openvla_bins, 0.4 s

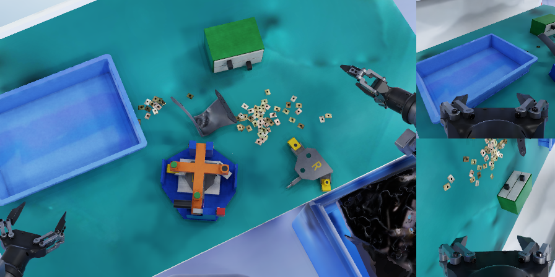R 329 -146 1220, -56 -46 69, -59 -37 -72, 90. L -347 149 1119, 17 -60 78, 98 22 -4, 90. Camera 1254, 0 -29 -96

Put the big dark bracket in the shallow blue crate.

40 134 141 117 126 35 255 128 128 128 128 128 128 255
